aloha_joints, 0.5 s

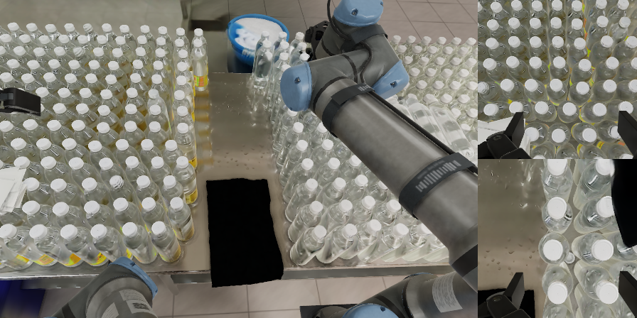R joints -69 -91 -100 -64 85 18, 570 -257 297, 26 0 -96, 1 -100 0, 88. L joints -45 -53 -110 -84 70 40, 374 364 444, 51 2 -86, 2 -100 -1, 87. Camera -3 -1 864, 54 -8 -84, -5 -100 7
[-0.779, -0.920, -1.918, -1.467, 1.217, 0.690, 0.99, -1.208, -1.584, -1.753, -1.123, 1.484, 0.320, 1.00]

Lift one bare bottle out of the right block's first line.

[-0.779, -0.920, -1.918, -1.467, 1.217, 0.690, 0.99, -1.199, -1.685, -1.716, -1.093, 1.495, 0.324, 1.00]
